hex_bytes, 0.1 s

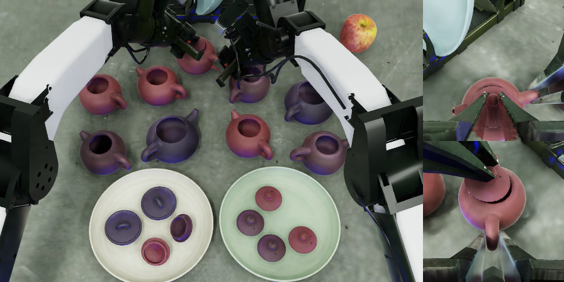R 23 679 597, -56 73 38, 57 1 82, 12. L -32 642 624, 54 67 51, 69 -1 -72, 12. Camera 724, 1 85 52, 100 -1 0

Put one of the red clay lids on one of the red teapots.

80480C8097F780B7FBFFF7EB80081B80988F80BFFF
